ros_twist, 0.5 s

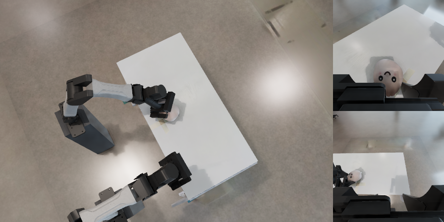R 334 -239 223, 72 4 -69, 3 -100 -2, 74. L 426 59 33, 47 -45 -76, -68 -74 2, 72. Camera 256 -295 1455, 12 23 -96, 88 -47 0

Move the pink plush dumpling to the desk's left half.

right_twist: {linear: {x: 0.000, y: 0.000, z: 0.000}, angular: {x: 0.00, y: 0.00, z: 0.00}}
right_gripper: {position: 0.074}
left_twist: {linear: {x: -0.001, y: -0.002, z: 0.000}, angular: {x: 0.00, y: 0.00, z: 0.00}}
left_gripper: {position: 0.072}
